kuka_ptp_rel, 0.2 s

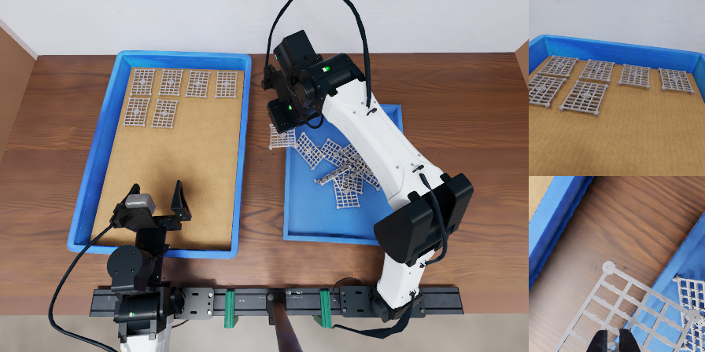R joints 29 117 115 -68 -7 3, 403 -12 203, 24 27 -93, 46 -88 -13, 3. L joints 6 1 2 -6 3 -6, 240 262 198, 100 3 -8, 4 -100 9, 92. Camera 55 28 794, 34 0 -94, 0 -100 0

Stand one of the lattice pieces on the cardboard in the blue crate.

R: PTP_REL {A1 4.29, A2 4.99, A3 5.27, A4 7.73, A5 4.30, A6 2.86}
R: GRIP(0.0)
